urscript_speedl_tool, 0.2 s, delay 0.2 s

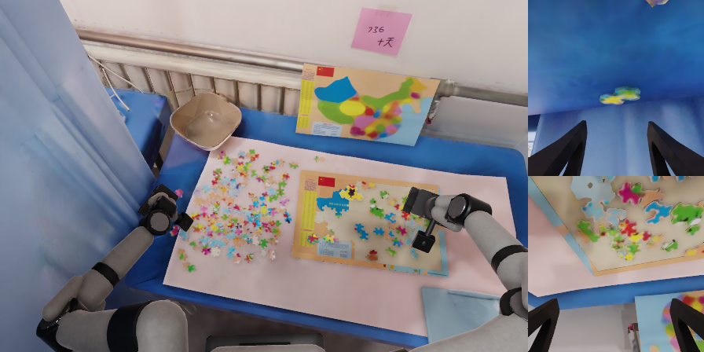R 439 944 424, 18 90 39, -91 0 42, 89. L -338 1064 484, -49 83 27, -48 1 -88, 48. Camera 1101, 0 87 49, 100 0 0

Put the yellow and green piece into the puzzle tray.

speedl(in_tool([0.000, 0.000, 0.000, 0.00, 0.00, 0.00]), a=5) # right
rq_move(0) # right
speedl(in_tool([0.011, 0.005, 0.012, 0.00, 0.00, 0.00]), a=5) # left
rq_move(117) # left
